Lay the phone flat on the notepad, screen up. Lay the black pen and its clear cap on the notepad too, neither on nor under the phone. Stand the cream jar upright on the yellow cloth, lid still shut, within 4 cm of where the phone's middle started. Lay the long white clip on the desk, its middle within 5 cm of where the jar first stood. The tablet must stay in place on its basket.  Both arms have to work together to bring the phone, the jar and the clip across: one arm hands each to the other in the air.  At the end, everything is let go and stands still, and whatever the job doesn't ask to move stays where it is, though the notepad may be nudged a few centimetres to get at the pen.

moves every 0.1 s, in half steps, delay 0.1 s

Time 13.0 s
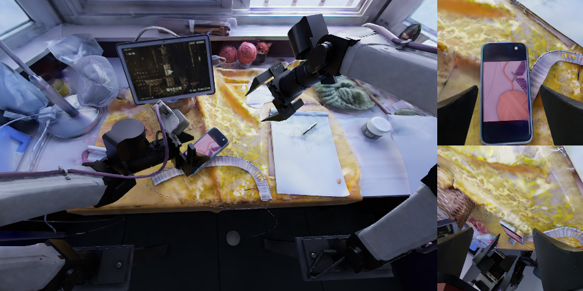C564 R529609336463589526556544429086 L489619308580531551558483420086

hold
L500506504501496498500
L501514507501494498500
L499526506500492500500
L496536503496492503500
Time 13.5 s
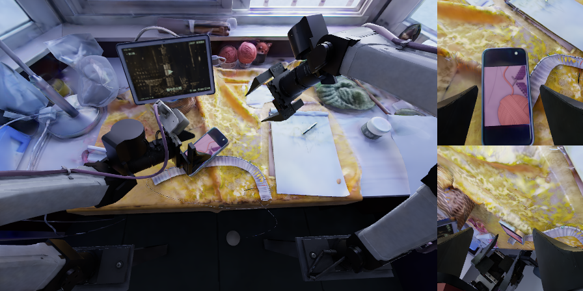C564 R529609336463589525556543429086 L490618309581528552557485419086

L496526503496492503500
L495518504495494502500
L495510504495494502500
L495510504497494501500
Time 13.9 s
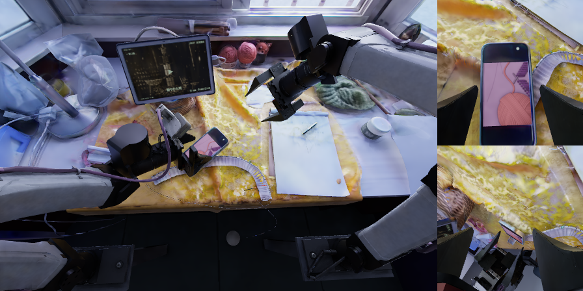C564 R529609336463589525556543429086 L490621309580529553558485420086

L495508504497494501500
L495508504497496501500
L495508502
L496508500
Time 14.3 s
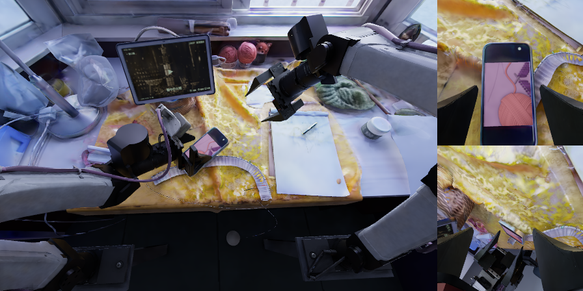C564 R529609336463589525556543429086 L490621309579529554559485421086

L497506501
L497504501
hold
hold
